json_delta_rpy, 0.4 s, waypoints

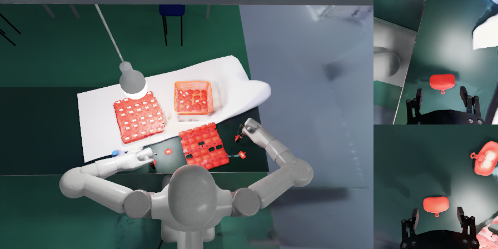R 414 -378 42, -1 0 -100, -78 63 1, 71. L 241 252 45, -1 0 -100, 92 38 -1, 71. Camera 59 35 1272, 35 -2 -94, -1 -100 2

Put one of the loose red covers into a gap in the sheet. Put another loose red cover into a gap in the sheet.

{"right": {"position": {"x": 4.1, "y": 0.5, "z": 4.0}, "rotation": {"roll": -0.7, "pitch": 0.2, "yaw": 1.4}}, "left": {"position": {"x": 0.9, "y": 1.3, "z": -0.5}, "rotation": {"roll": 0.3, "pitch": 0.0, "yaw": -0.7}}}
